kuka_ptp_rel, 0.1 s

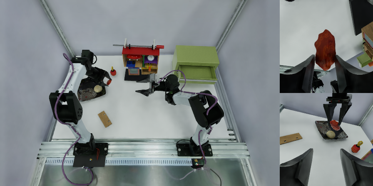R joints 27 102 48 63 -60 -7, 315 25 211, 3 100 8, 96 -5 28, 56. L joints -2 103 94 -65 17 -64, 377 219 173, 26 -29 -92, 81 -45 38, 40. Camera -174 2 951, 51 1 -86, 1 -100 -1

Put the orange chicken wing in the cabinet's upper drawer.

R: GRIP(56.3)
L: PTP_REL {A1 -0.24, A2 -0.59, A3 -1.14, A4 0.42, A5 3.43, A6 -1.73}
L: GRIP(34.7)
